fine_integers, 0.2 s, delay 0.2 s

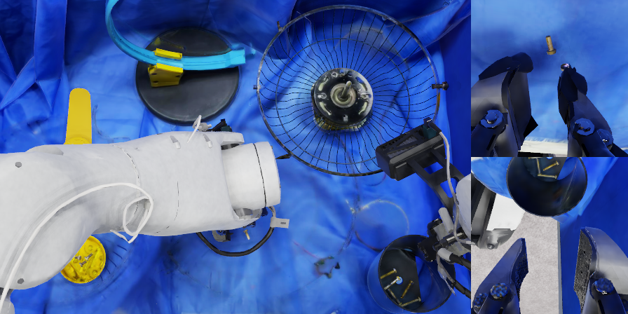R 291 -249 254, 0 0 -100, 43 -90 1, 35. L 360 0 40, -1 0 -100, 17 -98 0, 16. Camera 186 4 1022, 27 -1 -96, -3 -100 0
29080,-24877,25414,30585,6928,48,3473,35994,-32,3971,-31293,-2723,205,1632

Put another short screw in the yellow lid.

29085,-24889,25405,30585,6933,64,3500,36254,-269,3481,-31303,-2712,103,1651
